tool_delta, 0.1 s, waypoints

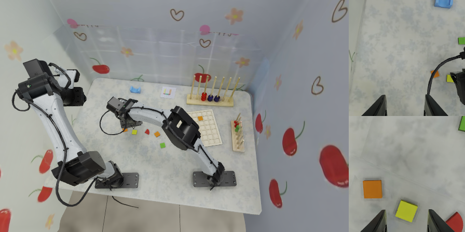R -228 838 443, -16 94 29, 96 7 28, 37. L -384 589 422, -2 86 51, 100 1 2, 34. Camera 914, -1 87 50, 100 1 0

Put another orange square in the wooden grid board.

R502470511498502501501 L500500500501500500499
